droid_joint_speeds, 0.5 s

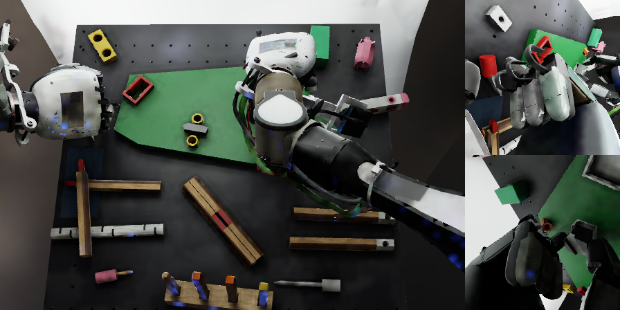R joints -17 -96 87 -68 -51 20, 562 -69 40, 10 50 -86, -97 23 2, 29, tips 41 97 66, 43 43 72, 23 74 2, 36 73 -13, 47 71 -29. L joints 36 -79 122 82 -67 36, 576 218 32, 18 3 -98, 19 -98 0, 30, tips 35 -99 76, 32 -41 79, 25 -73 17, 41 -70 5, 56 -67 -8. Camera 153 -24 854, 38 1 -93, -4 -100 -3

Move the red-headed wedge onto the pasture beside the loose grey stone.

[0.00, 0.00, 0.00, 0.00, 0.00, 0.00, 1.00, 0.000, 0.000, 0.000, 0.000, 0.000, 0.000, 0.000, 0.000, 0.000, 0.000, 0.000, 0.000, 0.000, 0.000, 0.000, -0.01, 0.00, 0.00, 0.01, 0.01, -0.01, 0.72, 0.000, 0.000, 0.000, 0.000, 0.000, 0.000, 0.000, 0.000, 0.000, 0.000, 0.000, 0.000, 0.000, 0.000, 0.000]
